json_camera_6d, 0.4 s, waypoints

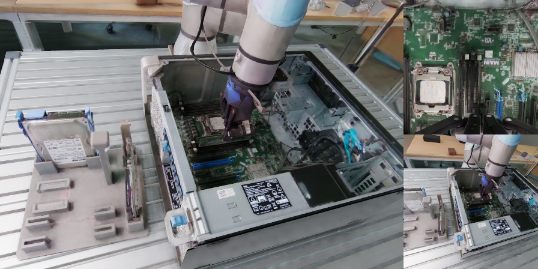R 60 1 567, -15 64 75, 30 76 -58, 2. Camera 496, 15 -64 -75
{"arm": {"position": [0.060, 0.001, 0.567], "rotation": [0.943, -0.135, 0.303, 0.295, 0.757, -0.583], "gripper": 0.002}}

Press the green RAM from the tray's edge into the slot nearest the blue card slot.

{"arm": {"position": [0.059, 0.005, 0.572], "rotation": [0.943, -0.135, 0.303, 0.295, 0.757, -0.582], "gripper": 0.000}}
